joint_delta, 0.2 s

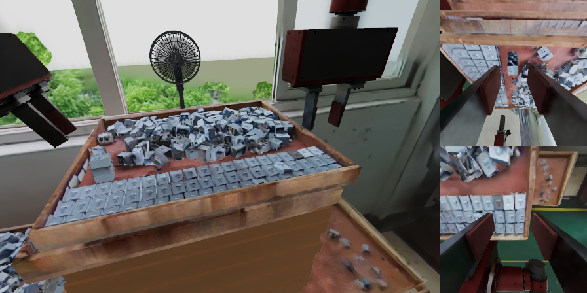R joints 57 73 -14 -79 -37 -105 -119, 394 -268 72, -1 1 -100, 2 -100 -1, 48. L joints -49 66 15 -72 34 -90 36, 442 176 84, 1 -41 -91, 100 5 -1, 33. Torso joints 338. Base. Head -14 30. Camera 85 -11 223, 85 -18 -49, -22 -97 -2

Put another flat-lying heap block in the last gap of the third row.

R506499503509504488498501 L500500500500500500500499 B500500500 E500500
